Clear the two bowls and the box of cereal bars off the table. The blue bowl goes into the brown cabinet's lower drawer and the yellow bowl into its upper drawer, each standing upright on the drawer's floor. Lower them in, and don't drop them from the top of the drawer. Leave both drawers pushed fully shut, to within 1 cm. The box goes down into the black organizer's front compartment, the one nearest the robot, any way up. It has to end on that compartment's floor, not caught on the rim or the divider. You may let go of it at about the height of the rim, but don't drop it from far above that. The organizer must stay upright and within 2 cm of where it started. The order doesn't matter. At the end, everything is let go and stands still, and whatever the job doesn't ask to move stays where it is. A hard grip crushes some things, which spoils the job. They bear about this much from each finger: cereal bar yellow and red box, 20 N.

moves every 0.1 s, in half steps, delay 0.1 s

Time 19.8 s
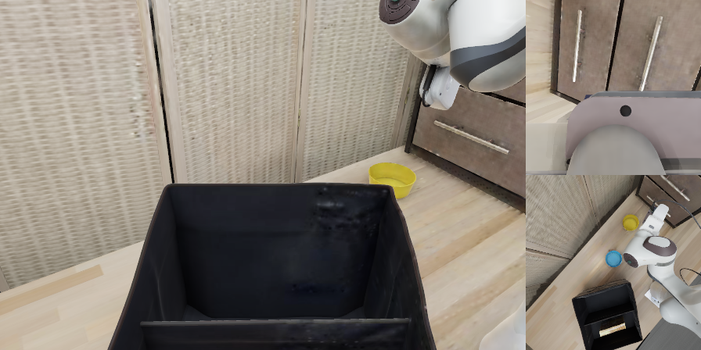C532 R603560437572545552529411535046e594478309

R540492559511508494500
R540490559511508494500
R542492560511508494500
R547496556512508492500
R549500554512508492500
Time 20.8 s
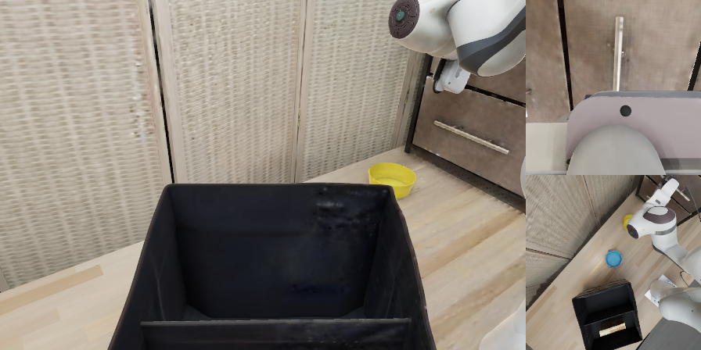C532 R624559459583528549523404516046e593476335

R524508517505502496500
R514504512
R513506508
R516506510
R514504512
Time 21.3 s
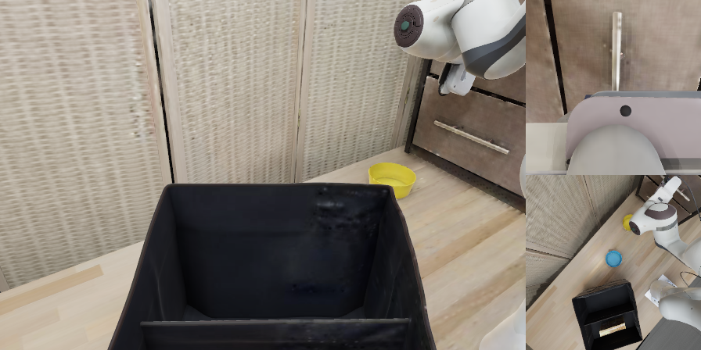C532 R627560461584526548522403514046e594476339

R514506510
R512506511
R509504508
R506502505500500500495
R503502501500500500495
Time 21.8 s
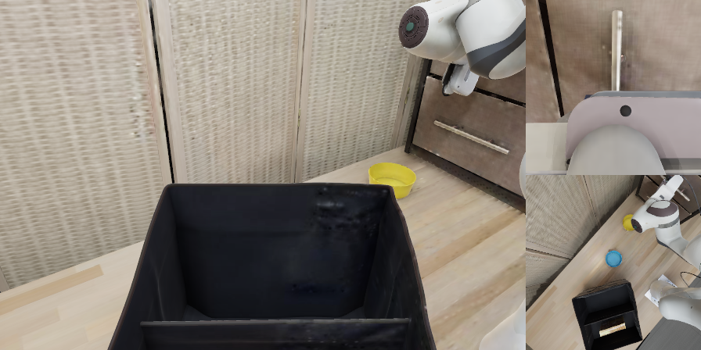C532 R630561463584526548522403514042e594477341

R501502502500500500490
R501502502500500500490
R501502502500500500490
R501502502500500500490
R501502502500500500490
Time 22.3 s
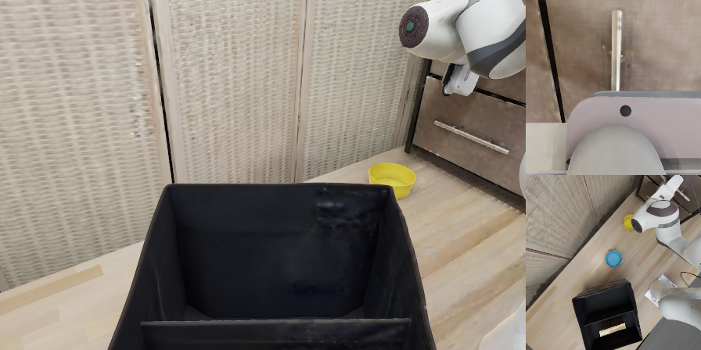C532 R630561463584526548522403514025e594477341

R501500502500500500490
R503500501500500500490
R503500501500500500491
R500502500500500500493
R499504498500500500495
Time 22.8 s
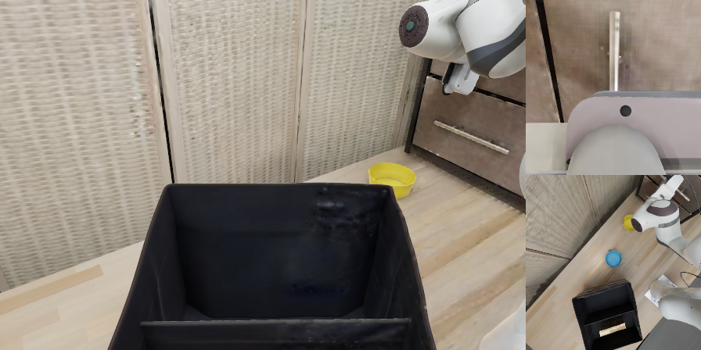C532 R630560463584526548522403513010e594477341

R499506498500500500495
R499506498500500500495
R499506498498500501495
R499506498498500501505
R499506498
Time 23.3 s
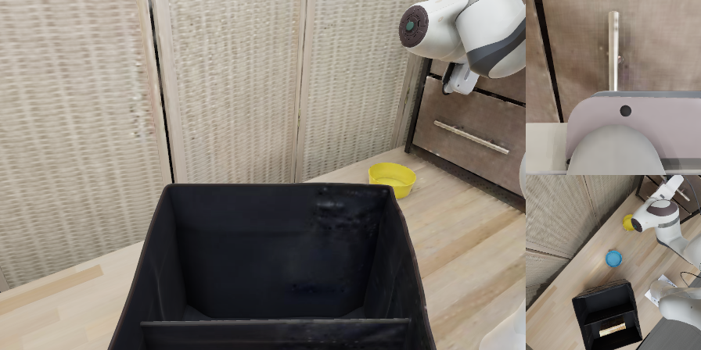C532 R630560463584526548522403513010e594477341

R499506498
R499506498
R499506498
R499506498
R499506498
R499506498
R499506498
R499506498
R499506498
R499506498
R499506498
R482506489
R466506479497500505500
R443506466495500510500
R433506461492500513500
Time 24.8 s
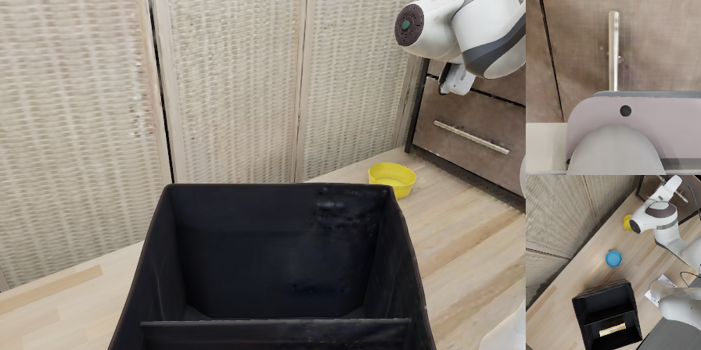C532 R624561460583529548525404514010e594476338

R433506461492500513500
R435506462492500513500
R435504462492498513500
R433504461492498515500
R438504463492500513500
